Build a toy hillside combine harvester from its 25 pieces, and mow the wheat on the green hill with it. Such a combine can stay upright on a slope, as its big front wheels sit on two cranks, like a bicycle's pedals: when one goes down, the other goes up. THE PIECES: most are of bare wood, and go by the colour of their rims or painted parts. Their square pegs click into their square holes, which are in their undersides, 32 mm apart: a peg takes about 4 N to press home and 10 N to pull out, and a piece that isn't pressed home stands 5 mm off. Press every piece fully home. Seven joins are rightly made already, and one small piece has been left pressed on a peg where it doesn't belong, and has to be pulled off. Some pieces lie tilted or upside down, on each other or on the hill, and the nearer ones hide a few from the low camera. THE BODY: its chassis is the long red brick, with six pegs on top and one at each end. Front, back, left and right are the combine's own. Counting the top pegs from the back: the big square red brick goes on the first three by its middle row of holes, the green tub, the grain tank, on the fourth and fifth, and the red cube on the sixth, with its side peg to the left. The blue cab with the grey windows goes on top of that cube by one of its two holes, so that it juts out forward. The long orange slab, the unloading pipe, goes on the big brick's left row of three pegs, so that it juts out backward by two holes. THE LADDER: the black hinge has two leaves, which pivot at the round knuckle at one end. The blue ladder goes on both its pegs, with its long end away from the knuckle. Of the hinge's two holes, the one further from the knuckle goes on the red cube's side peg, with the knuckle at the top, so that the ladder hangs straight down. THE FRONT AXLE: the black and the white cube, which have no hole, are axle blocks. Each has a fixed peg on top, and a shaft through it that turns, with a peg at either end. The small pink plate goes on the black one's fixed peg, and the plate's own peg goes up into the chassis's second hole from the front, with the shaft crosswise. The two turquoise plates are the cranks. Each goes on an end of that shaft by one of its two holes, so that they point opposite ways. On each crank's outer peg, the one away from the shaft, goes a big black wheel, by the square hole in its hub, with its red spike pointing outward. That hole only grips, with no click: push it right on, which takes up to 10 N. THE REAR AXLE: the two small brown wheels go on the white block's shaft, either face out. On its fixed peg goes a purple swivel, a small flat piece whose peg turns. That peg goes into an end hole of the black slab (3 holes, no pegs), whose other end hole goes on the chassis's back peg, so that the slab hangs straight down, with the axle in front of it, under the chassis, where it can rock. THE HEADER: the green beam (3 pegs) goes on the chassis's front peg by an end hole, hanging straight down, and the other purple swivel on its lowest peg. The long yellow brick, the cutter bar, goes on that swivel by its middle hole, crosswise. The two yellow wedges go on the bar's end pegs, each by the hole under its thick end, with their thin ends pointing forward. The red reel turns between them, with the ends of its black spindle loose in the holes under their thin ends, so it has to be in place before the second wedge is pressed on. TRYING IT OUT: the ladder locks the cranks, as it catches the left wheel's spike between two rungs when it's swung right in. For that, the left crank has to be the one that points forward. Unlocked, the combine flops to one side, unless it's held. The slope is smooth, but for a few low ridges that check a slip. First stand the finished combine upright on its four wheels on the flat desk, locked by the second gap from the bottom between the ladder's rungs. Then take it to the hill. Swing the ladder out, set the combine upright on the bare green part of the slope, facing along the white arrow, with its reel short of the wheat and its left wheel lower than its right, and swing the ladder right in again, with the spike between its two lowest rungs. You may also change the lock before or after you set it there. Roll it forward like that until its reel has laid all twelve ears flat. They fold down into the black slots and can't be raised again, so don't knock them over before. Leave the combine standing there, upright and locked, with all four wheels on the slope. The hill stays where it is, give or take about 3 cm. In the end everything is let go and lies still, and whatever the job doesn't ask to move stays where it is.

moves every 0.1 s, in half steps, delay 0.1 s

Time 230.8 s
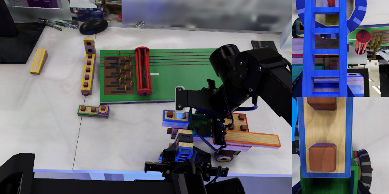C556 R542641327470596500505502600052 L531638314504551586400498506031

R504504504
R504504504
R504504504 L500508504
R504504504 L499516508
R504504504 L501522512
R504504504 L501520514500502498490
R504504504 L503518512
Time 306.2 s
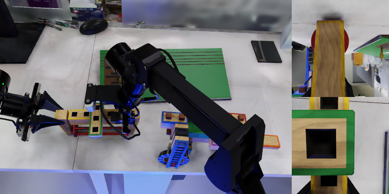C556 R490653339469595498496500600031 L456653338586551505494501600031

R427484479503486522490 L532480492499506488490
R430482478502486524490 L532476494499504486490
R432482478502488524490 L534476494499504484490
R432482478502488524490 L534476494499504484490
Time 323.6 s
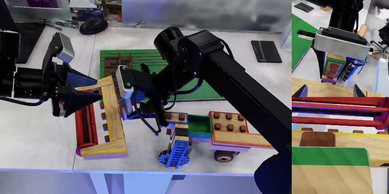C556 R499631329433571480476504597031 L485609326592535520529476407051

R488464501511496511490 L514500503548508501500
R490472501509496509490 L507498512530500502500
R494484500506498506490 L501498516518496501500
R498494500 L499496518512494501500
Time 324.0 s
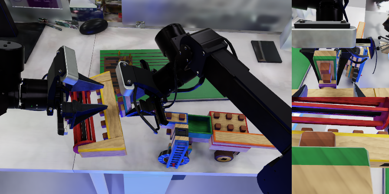C556 R498627330430569482475500597031 L488610324593530520522497403051

L499498516508496501500
L499498516508496501500
L497498516508494501500
L499498514506496502500
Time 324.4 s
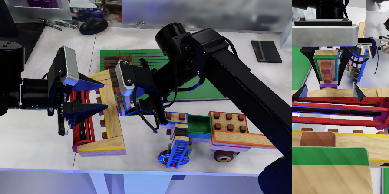C556 R498626330429569483475499597031 L488610324593529521523499403051

L499498508
hold
hold
hold
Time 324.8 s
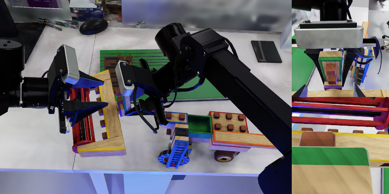C556 R498626330429569482475499597031 L488609326593529523524501403051

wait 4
L510506501
L518508505
L529510508
L531512508
L529512508
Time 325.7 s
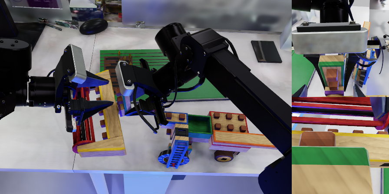C556 R498626329429569483475499597031 L491611327593530523524502403051

L518508505
L514506505
L514506503
L516508503
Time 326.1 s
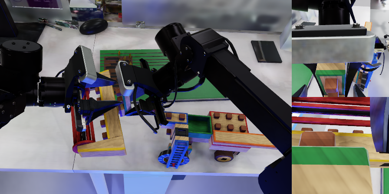C556 R498626330430569483475498597031 L495612328592530523524502403051

L516506503
L512504501
L512504501
L514504503
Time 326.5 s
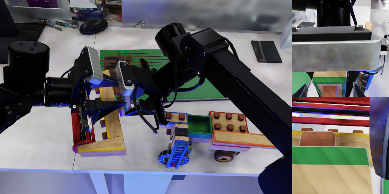C556 R498626330430569483475498597031 L497613329592530523524502403051

L510504501
L504502500
L502500500500500500460
L502500500500500500460
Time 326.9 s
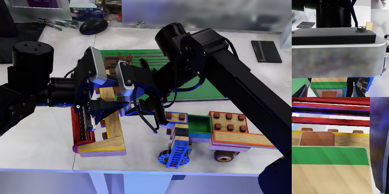C556 R498626330430569483475498597031 L498613329592530523524502403044

L502500498500500500463
L500500500500500500470
L500500500500500500470
L500500500500500500470
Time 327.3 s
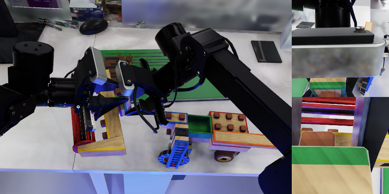C556 R498626330430569483475498597031 L498613329592530523524502403031

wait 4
R500500500498500500514
R500500500498500500514
R500500498498500500512
R502506500 L502496498
R502506502 L502494498
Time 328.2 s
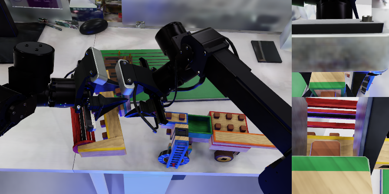C556 R497625329429568482474498597043 L498614329592531524525501403031

R504506502 L502496498
R502506502 L502494498
R510500505 L502496498
R516492507 L502496498
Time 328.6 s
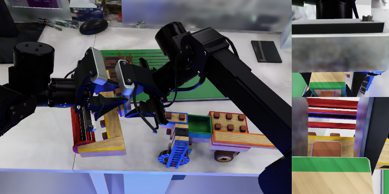C556 R497625329429568482474499597044 L498614329592531523524501403031

R533476510
R545468511
R567468508499506490510 L502500500
R578474503499510484510 L502502500
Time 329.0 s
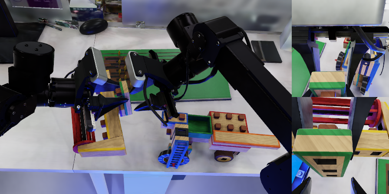C556 R504620331430569484476498597046 L498614329592531523524501403031

R596490498500518472524 L510524503500506502490
R608498495504524466520 L516546507500510504490
R612522491504526464512 L527578508499516508490
R607542487502526464500 L533594510501522510490
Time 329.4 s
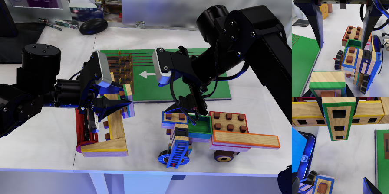C556 R521618331440580492487500599071 L501619330593532519520501402031

R595556488500522468500 L534606504503524510490
R585560489502520472500 L532610496502526508490
R563548490503516478500 L529602488502526504490
R544532495503512484500 L525596486502526502490
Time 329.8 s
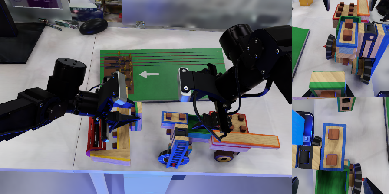C556 R539627327457590498501502600073 L506640331592538505505501400031

R522514501503506492500 L517570485502520502490
R510506503 L511550485502514500490
R504502504 L507520490502508498490
L503508492
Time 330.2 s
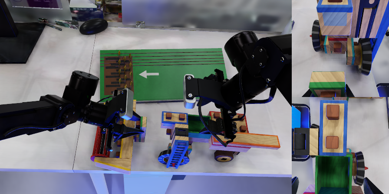C556 R542630326461592501504501600073 L509652329592539496495501400031

L499500492
L499502492
L499502492
L499502492
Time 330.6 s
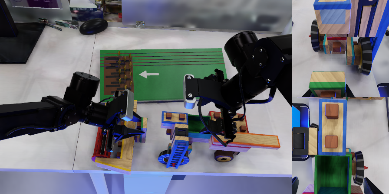C556 R542630326461592501504500600073 L510653329592538496495502400031

L500502494
L498502496
hold
hold
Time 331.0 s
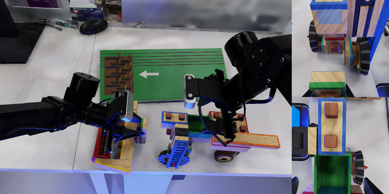C556 R543630326461592501504500600073 L510653328592538495494502400031

hold
hold
hold
R498510500
R496520500
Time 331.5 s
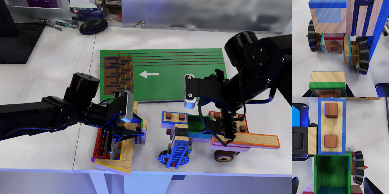C556 R543630326461592501504500600073 L510653328592538494493501400031

R492532501
R492534502500500502500
R492530502
R492516502
